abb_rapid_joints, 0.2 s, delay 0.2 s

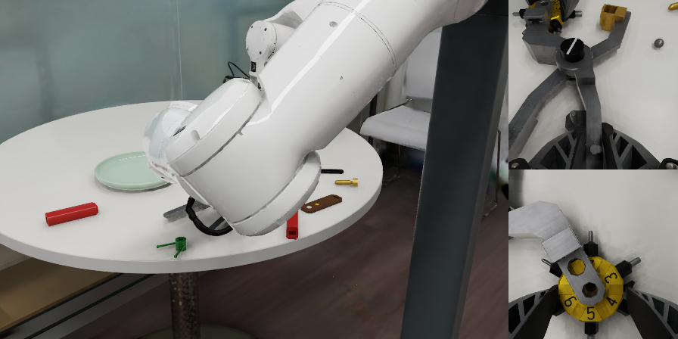R joints -10 -52 -19 -86 54 46 26, 444 -97 23, 8 23 -97, 94 -35 -1, 61. L joints 68 -40 -38 -98 -20 20 -42, 355 64 15, 12 -69 -71, -98 -18 0, 12. Camera -180 770 465, 53 -75 -39, -82 -58 0
T_ROB_R: MoveAbsJ [-9.9,-51.7,-19.4,-85.8,54.2,46.3,26.5], vmax, fine, tool0;
T_ROB_R: g_MoveTo 60.7;
T_ROB_L: MoveAbsJ [68.2,-39.9,-38.0,-98.4,-19.9,20.3,-41.9], vmax, fine, tool0;
T_ROB_L: g_MoveTo 12.1;

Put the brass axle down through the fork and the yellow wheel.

T_ROB_R: MoveAbsJ [-8.2,-39.4,-19.0,-102.2,63.1,47.0,12.7], vmax, fine, tool0;
T_ROB_R: g_MoveTo 30.8;
T_ROB_L: g_MoveTo 0.0;
